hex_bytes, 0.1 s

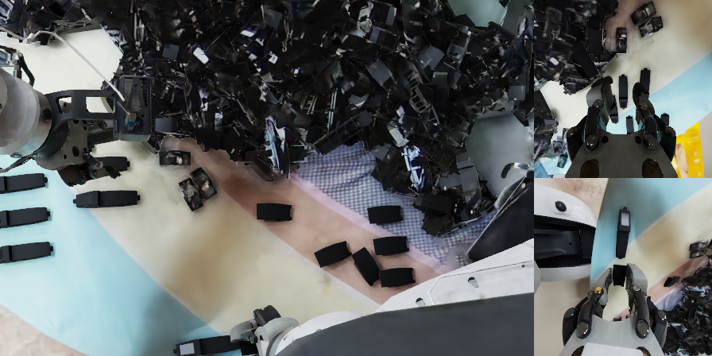R -15 950 44, -35 92 15, -24 -24 94, 23. L -196 944 273, 42 91 3, 7 0 -100, 31. Camera 990, 0 97 25, 100 0 0

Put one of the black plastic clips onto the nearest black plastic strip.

800800800800800800FFF7FC8037FF800800800BB9
